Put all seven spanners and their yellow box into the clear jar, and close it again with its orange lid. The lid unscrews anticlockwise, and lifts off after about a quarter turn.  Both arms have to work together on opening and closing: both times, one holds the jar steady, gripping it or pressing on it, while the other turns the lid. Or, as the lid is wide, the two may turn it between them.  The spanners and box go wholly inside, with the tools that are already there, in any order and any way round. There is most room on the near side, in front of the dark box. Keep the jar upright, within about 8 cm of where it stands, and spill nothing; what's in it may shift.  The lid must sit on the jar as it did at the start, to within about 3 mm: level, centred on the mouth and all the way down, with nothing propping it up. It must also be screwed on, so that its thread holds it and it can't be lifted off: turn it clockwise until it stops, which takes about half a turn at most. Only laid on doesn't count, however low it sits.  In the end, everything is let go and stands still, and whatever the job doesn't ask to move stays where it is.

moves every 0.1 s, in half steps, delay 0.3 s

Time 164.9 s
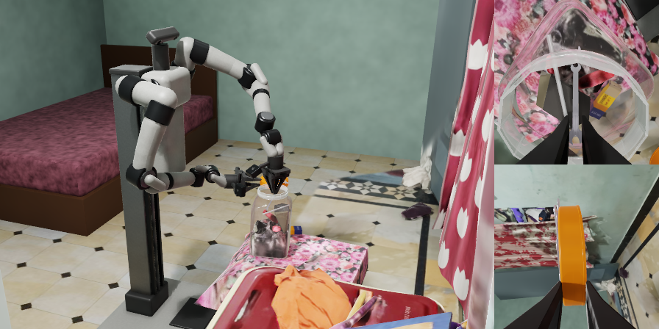C520 R515688728597510520490599498019e412655662 L524681679499600500448499586010e504590757

L501512496499502498514
L503502497499502498507
L504498499499502498505
L504498499
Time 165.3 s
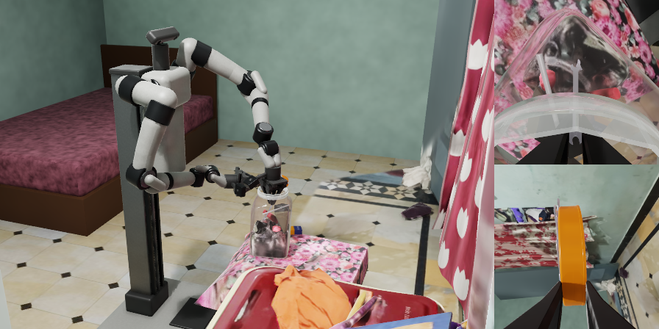C520 R515688728597510520490599498019e412655662 L523689678498600500448499586011e504596755

L504498499
hold
hold
hold
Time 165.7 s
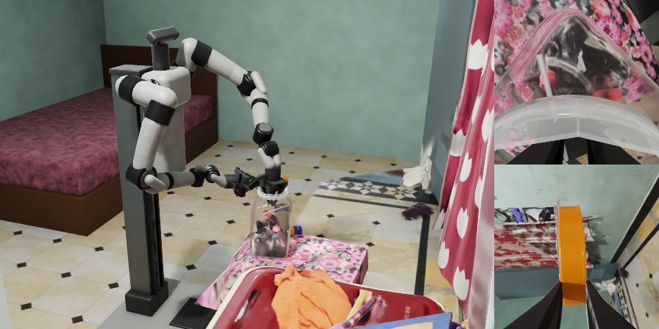C520 R515688728597510520490599498019e412655662 L523689677499600500448500586018e504596755

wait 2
L505480502
L508458504
L512430509
L517408513
L519404527495490504500
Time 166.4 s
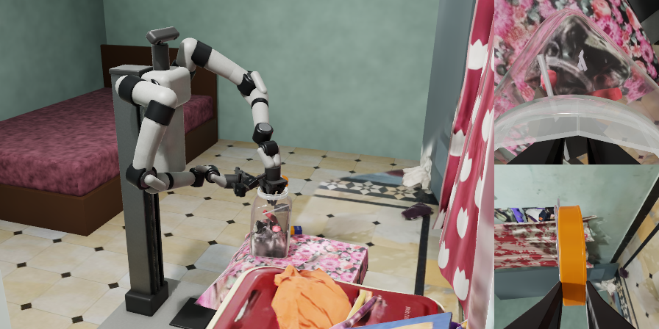C520 R515688728597510520490599498019e412655662 L523688677499600499449500586018e504595755

L514410539488482507500
L512446562481468511500
L513472570474458512500
L508496574471454515500
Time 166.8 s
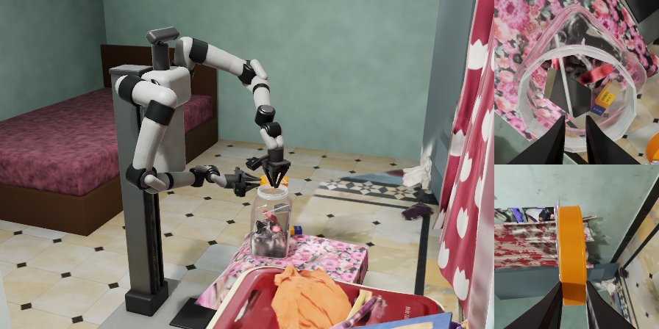C520 R515688728597510520490599498019e412655662 L525671679498600495447503585018e504586763

L500510575470454517500
L498516575470454517500
L499514573470454517500
L499514573470456517500
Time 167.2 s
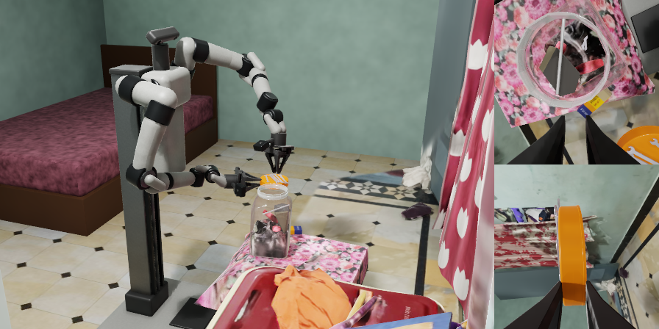C520 R515688728597510520490599498019e412655662 L527664691495596474426513566018e500583781

L496516572468456516500
L496518570468456516508
L496520570468456518508
L498520569468456518506
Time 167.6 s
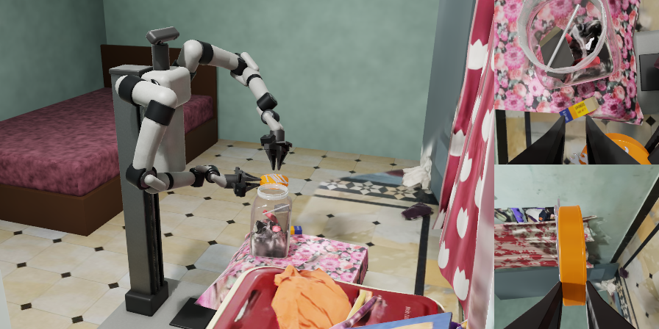C520 R515688728597510520490599498019e412655662 L528666704497587452408516535018e492584798

L498522569469456515500
L498526569469456515500
L498528571468456516500
L495536574468454518500
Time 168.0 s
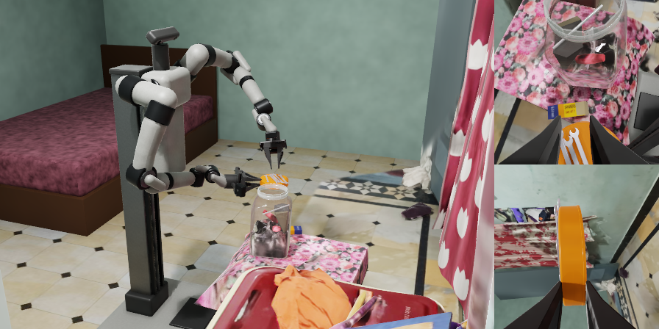C520 R515688728597510520490599498019e412655662 L528670717507573432401511502024e483584810

L496538576471454519500
L495532562474462516500
L498526552477468513500
L499518539484476510500
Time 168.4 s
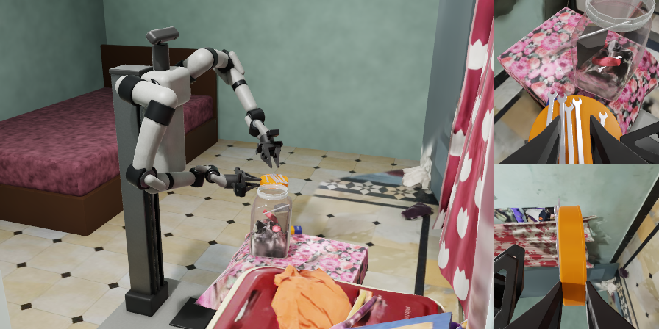C520 R515688728597510520490599498019e412655662 L528674730523557421404498471024e477584815

L498516529490482508500
L501506515494490502500
L500504506
hold
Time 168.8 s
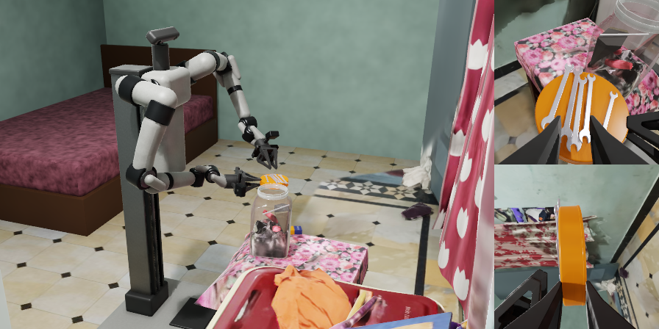C520 R515688728597510520490599498019e412655662 L528678739535547419412486454024e475587816

hold
hold
L508514497506498487500
L513528489514496474500
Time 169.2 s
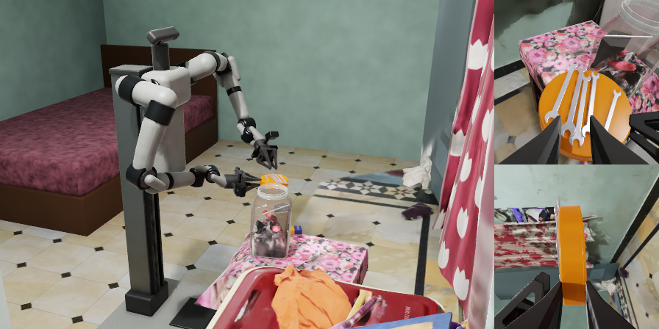C520 R515688728597510520490599498019e412655662 L528679740537547420414485452024e475588816

L503530484509498484500
L495522487
L498518501
L501514502
L500510500
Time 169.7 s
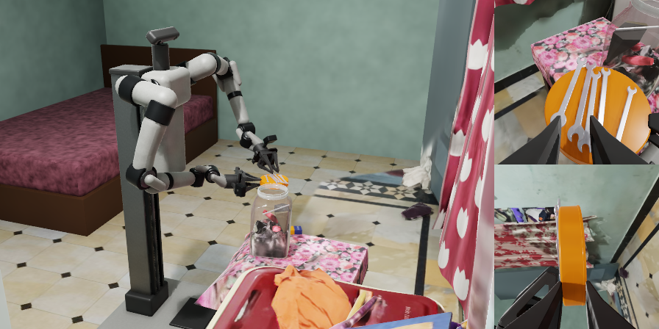C520 R515688728597510520490599498019e412655662 L529683739544547423414497449024e476592815

R503496501 L498510501
R503496501 L498508501502502499475
R503496501 L498506501502500499475
L500502500500500500488
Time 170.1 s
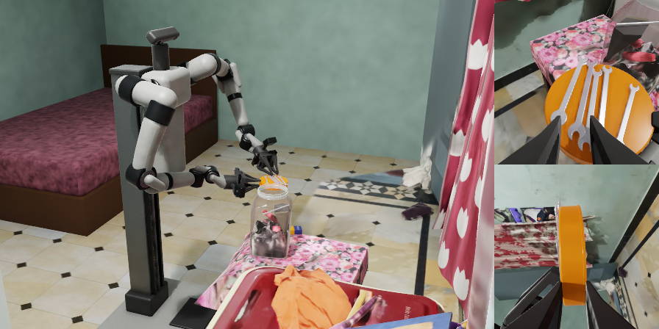C520 R514689728597511520489599498019e412655662 L529685739544547423414497449025e477594815

hold
hold
hold
L499488498
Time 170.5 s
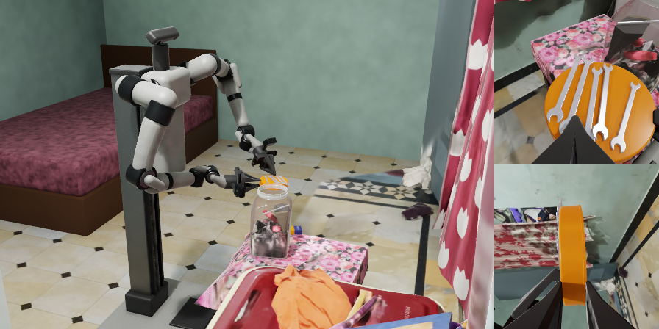C520 R514689729597511520489599499019e412655662 L529685739545547424414497448000e477594815

L499478498
L499454498
L503438503
L504458505
L503486503
hold
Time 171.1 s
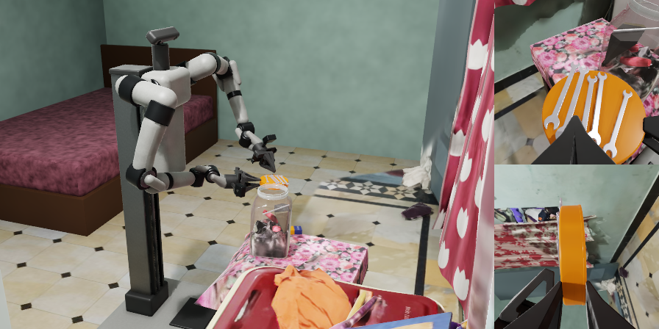C520 R515688729597511520489599499019e412655662 L529680739544546423414497449000e476591815

L496502499
L496500499
L496502499
hold
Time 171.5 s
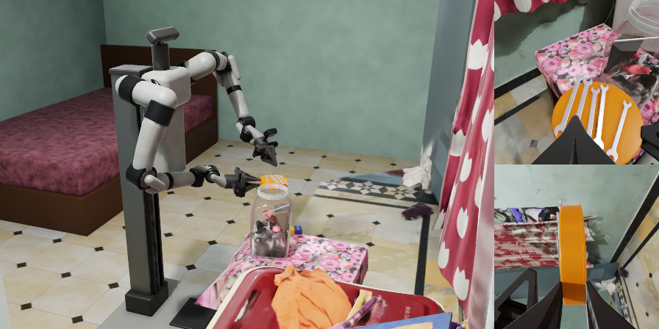C520 R515688729597511520489599499019e412655662 L530675739545546424414499449000e475586816

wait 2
L490502502500512500514
L482506502500524500506
L476508505500536500500
L469506503498546501500
L475504503499542498500
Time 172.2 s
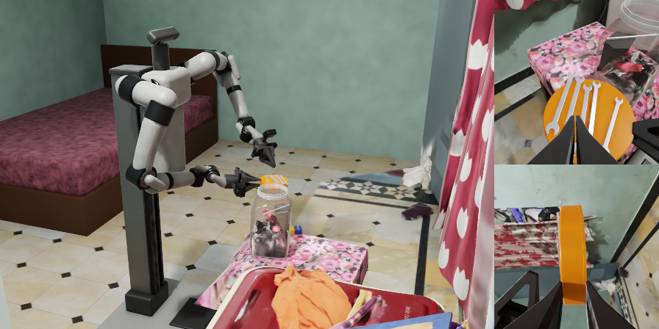C520 R515688729597511520489599499019e412655662 L528677739539547421411496454004e475586816

L478506504499536498500
L483502500497528499500
L490500497497518497500
L494500496499510496500
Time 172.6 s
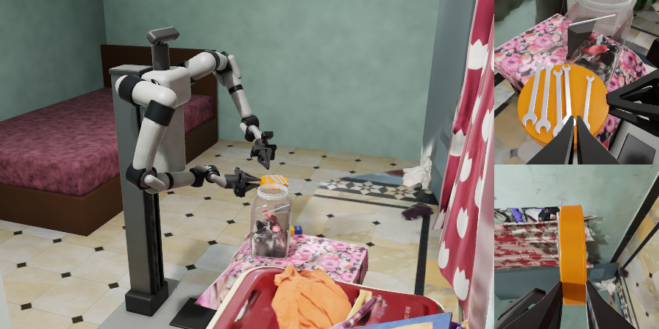C520 R515688729597511520489599499019e412655662 L521679740515548414402494480002e475586816

hold
hold
hold
hold
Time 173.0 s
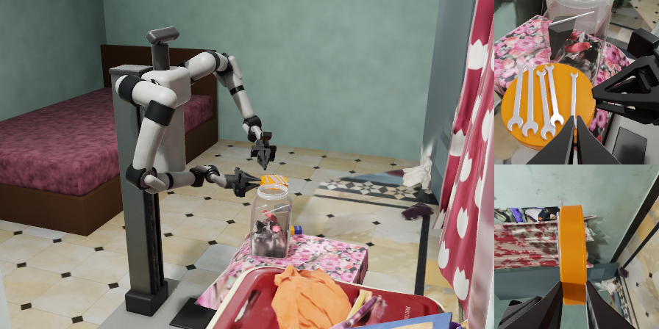C520 R515688729597511520489599499019e412655662 L519679740505547412401494491002e476587816

hold
hold
hold
L502512489
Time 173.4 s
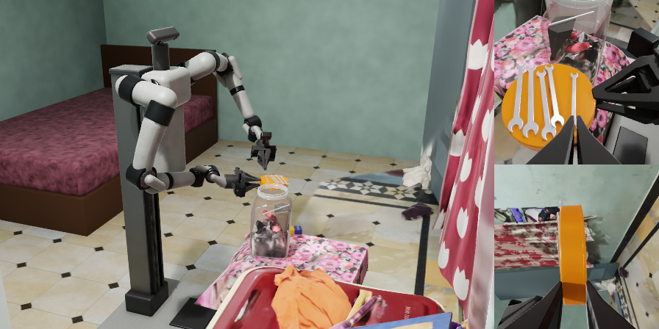C520 R515688729597511520489599499019e412655662 L519679740505547412401495491002e476588816

L504524477
L501528480
L502528493
L503522503
L506512504
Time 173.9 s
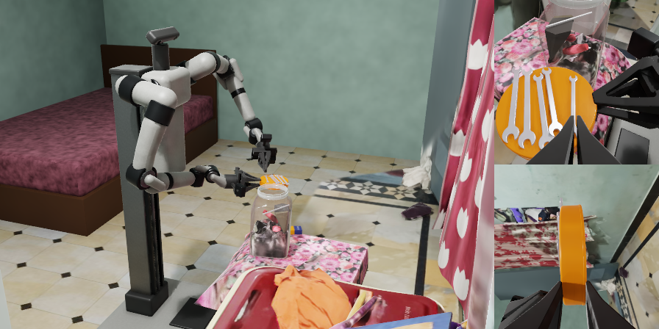C520 R515688729597511520489599499019e412655662 L519681737504546411400495493002e477590815

L497506503
L488504502
L481502501
L474502499
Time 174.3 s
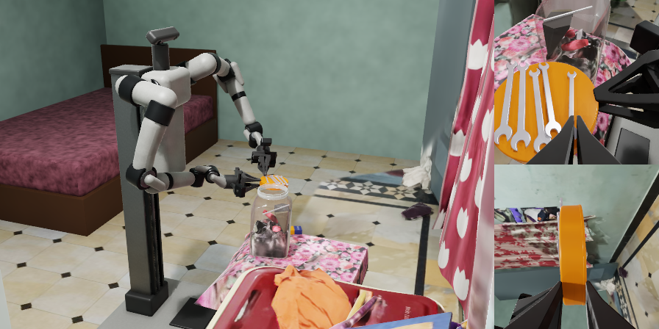C520 R515689729597511520489599499019e412655662 L519685737504546411400495493002e478593814

L484490504
L497476503
L512472510499498498520
L521472516499498498520
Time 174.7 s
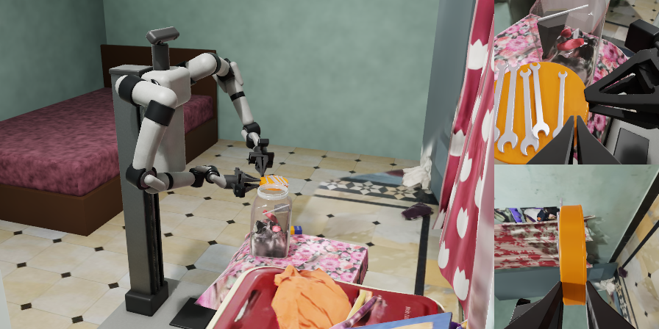C520 R514689729597511520489599499019e412655662 L516685736504547412400495493002e477593815

L513484512500498500512
L508492505
L504496501
L504496499
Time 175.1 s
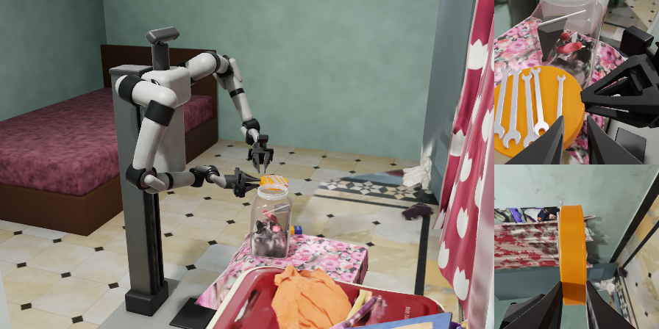C520 R515689729597511520489599499019e412655662 L516681738504547412400495493020e476590815

L504494499
L504496501
L503498501
hold
hold
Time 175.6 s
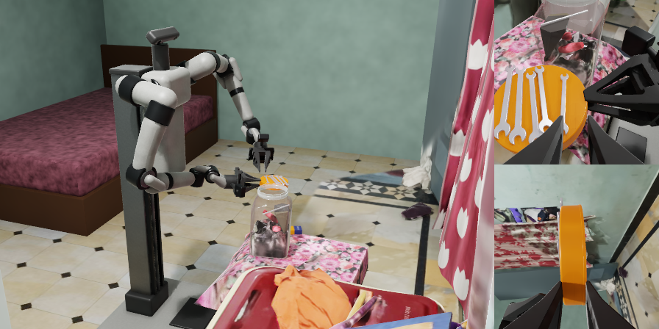C520 R515689729597511520489599499019e412655662 L517681739504547412400495493021e476589815

L515492505501498502485
L526486512501496502485
L521490510500496500493
L509500507502498499505
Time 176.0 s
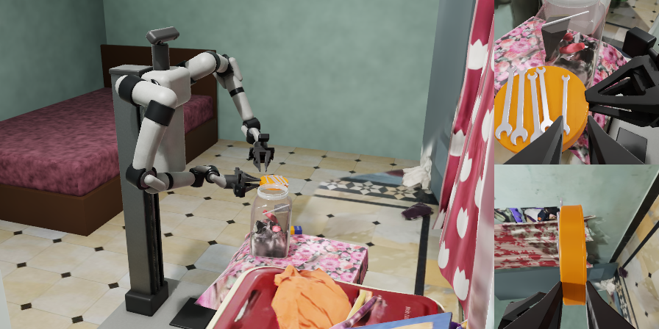C520 R515689729597511520489599499019e412655662 L517680738504546411400495492016e476589815

L499504504503500501505
L499504503503500501505
L499504503503500501505
L499504504501500502505
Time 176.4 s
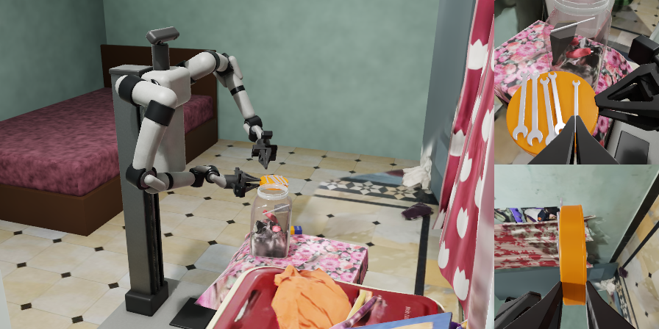C520 R515689729597511520489599499019e412655662 L520678739506545411401495491001e476588815

L499504503
L501502502
hold
hold
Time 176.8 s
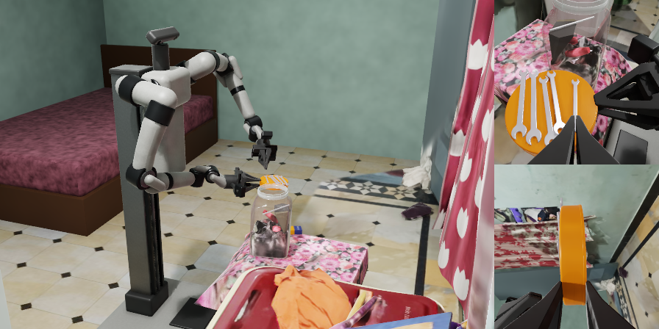C520 R515689729597511520489599499019e412655662 L520678739505546411401494491001e476588815

L497520492
L494536483502498499500
L494536483
L494530489
L500520500
L502512499
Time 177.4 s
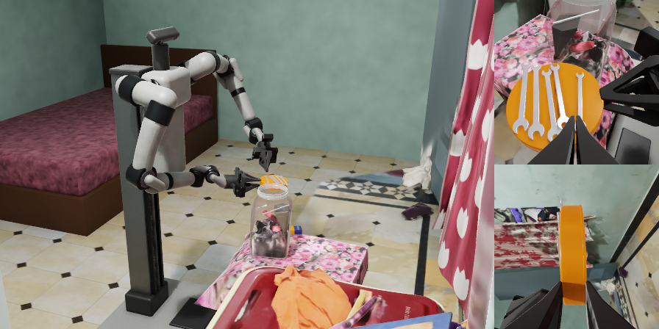C520 R515689729597511520489599499019e412655662 L520682739506547412401494490001e477590815

L493506498
L482506498
L476502498
L469502496
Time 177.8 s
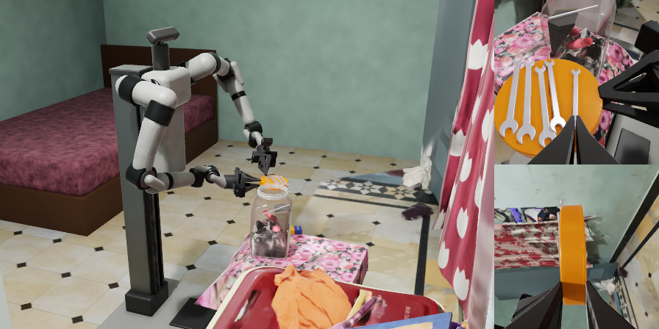C520 R515689729597511520489599499019e412655662 L520685738506547412401494490001e478593814

L478492499
L488482502
L503476509500500500521
L519476517500500500521
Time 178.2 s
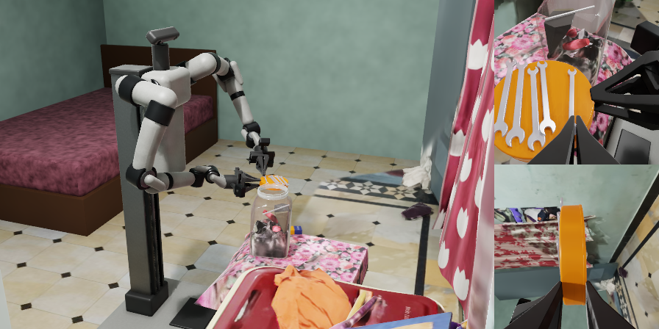C520 R515689729597511520489599499019e412655662 L517684737507547412401495490001e477592815

L513486512500500500512
L505494502
hold
hold
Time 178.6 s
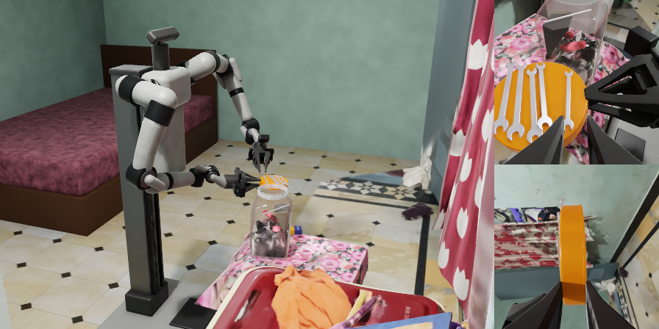C520 R515689729597511520489599499019e412655662 L517681739506547412401493490020e476589815

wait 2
L503506486499498498500
L505514473499496498500
L505520479
L498520490
L499520503
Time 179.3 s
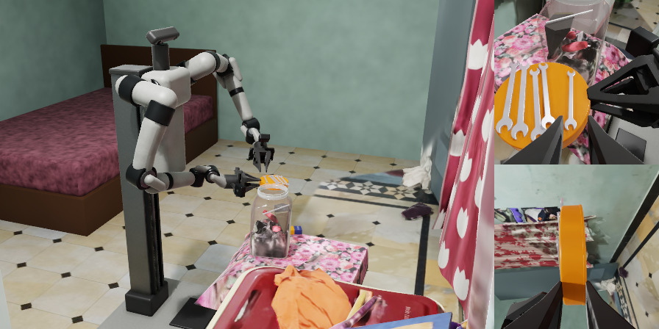C520 R515689729597511520489599499019e412655662 L518681738507547412401494489021e476589815

L498518501
L500512500
L497508499
L498506501501500497479
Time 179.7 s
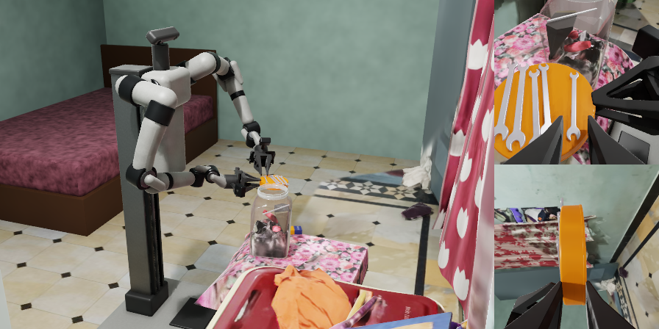C520 R515689729597511520489599499019e412655662 L518684736508547412401494488021e477592814

L498506501501500497479
L499506503500498500490
L498506501500498500491
L498504501500500500491
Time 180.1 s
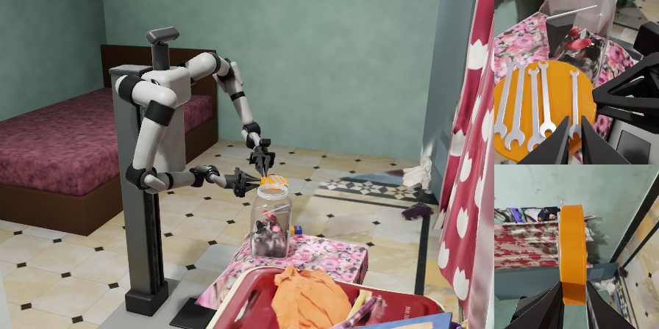C520 R515689729597511520489599499019e412655662 L518685736508547412401494488009e478593814

R500498500501500497490 L498490501
R500498500500500494490 L498478501
R500498500501500491490 L499454498
R498506501500500494490 L500438500
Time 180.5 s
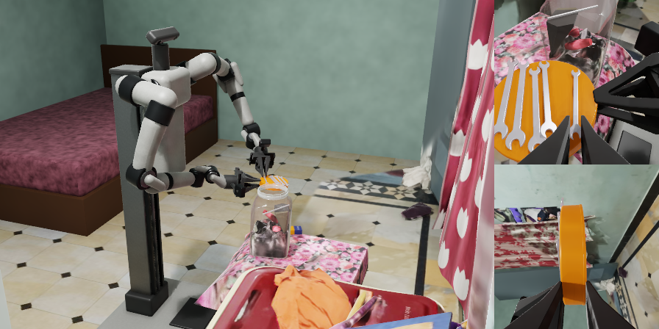C520 R515689729597511520489599498019e412655662 L518685736508547412401494488009e477593814

R498508501 L504456501
R494508502 L503482501
R496506501 L496496499
R496506501 L496498499
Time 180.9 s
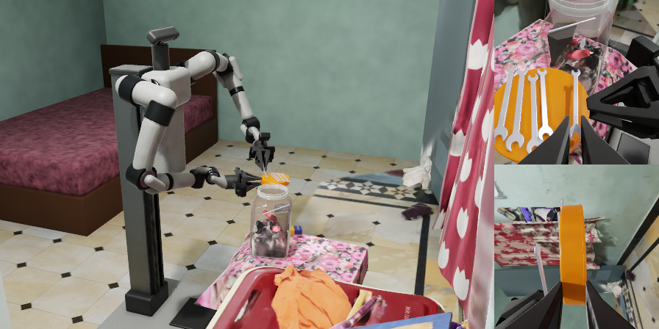C520 R516687728598505520496600499019e412655662 L519677736509546412401496488009e476588815

R496506501 L497500499
R498506501
R498504501
hold
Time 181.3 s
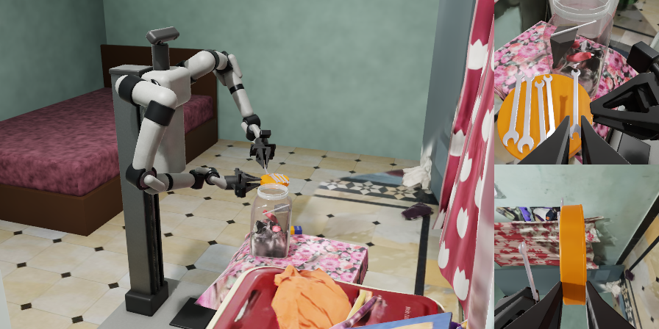C520 R515688728598505520495600498019e412655662 L519676736509546412401496488009e476585815

hold
L500486483512504498491
L503472467522508496491
L513440438533516490491
L520432433545518488491
L520424420546522485491
L518430417544522486491
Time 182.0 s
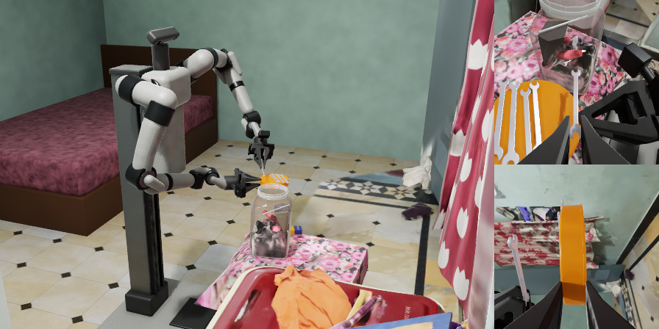C520 R515688728598505520495600499019e412655662 L516674731503557418401493492009e476582815

L515434413542524487491
L511438413543524489491
L509442409543524490491
L511444407543524490491
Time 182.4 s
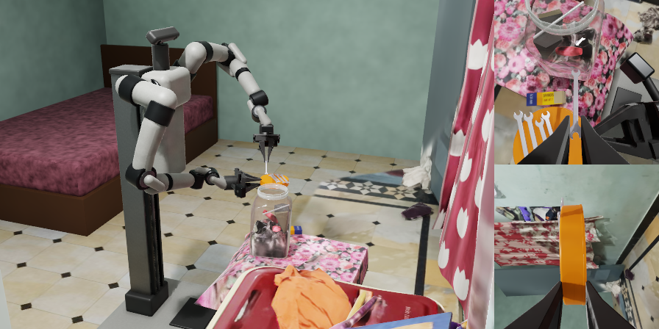C520 R515688728598505520495600499019e412655662 L520663719498582443400500504009e481576809

L514462410543524489491
L512472406541524489491
L506512412535520491491
L503542416529518492491
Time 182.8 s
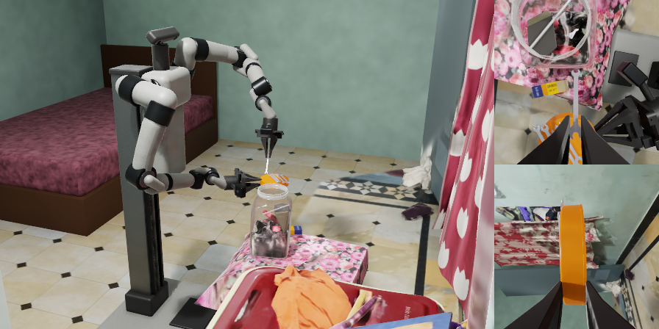C520 R515688728598505520495600499019e412655662 L521654703494596474402499519009e496576789

L500566436519512495491
L497574452509508497491
L498576467
L502582476
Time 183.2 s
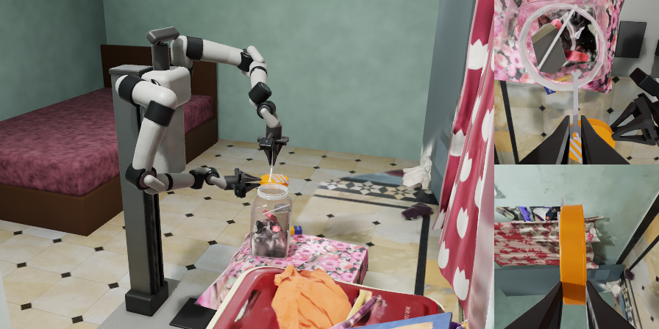C520 R515688728598505520495600499019e412655662 L523658688497600498405498530009e503576763

L504578475
L502578471
L499568473
L503558478
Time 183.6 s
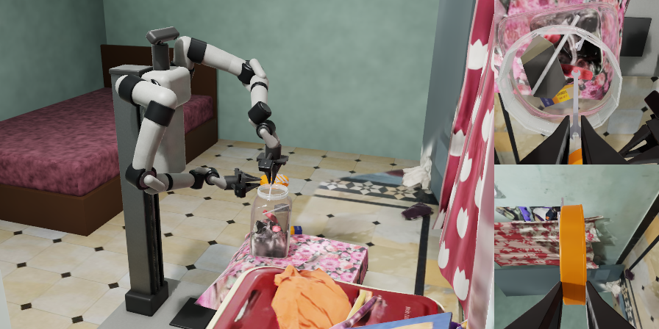C520 R515688728598505520495600499019e412655662 L522674683497600502405496530009e504586752

L503538480
L505526485
L507512489499502496514
L508504493499502496508
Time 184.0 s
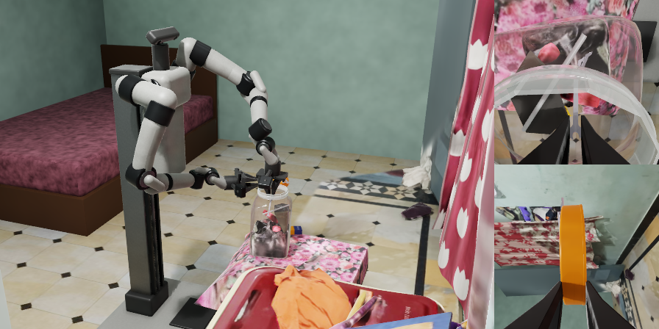C520 R515688728598505520495600499019e412655662 L522686680496600502405496531009e503595748

L508500493499502496506
L506500493
L506500493
L507500495
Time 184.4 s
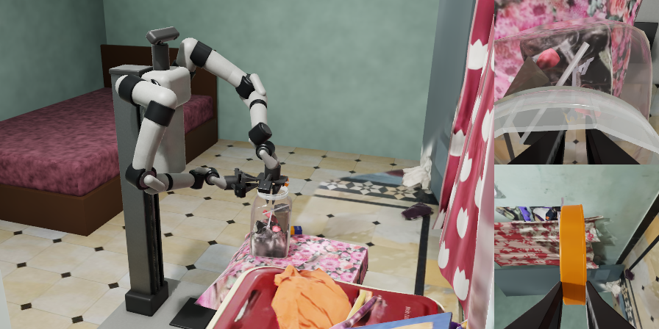C520 R515688728598505520495600499019e412655662 L522689679496600502405496531017e503597746

L505500496
hold
hold
hold
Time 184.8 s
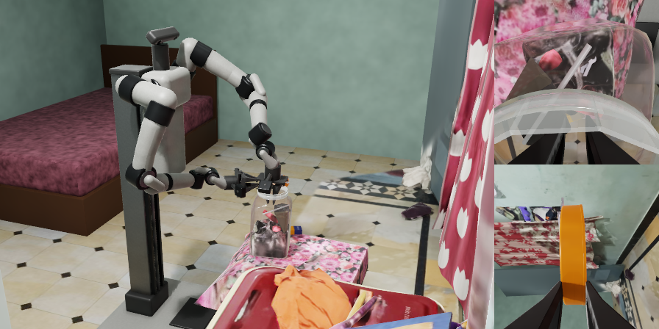C520 R515688728598505520495600499019e412655662 L522689678497600502405496531017e503597746

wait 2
L499482504
L502462510
L500432517
L504414528
L504410535499496503500
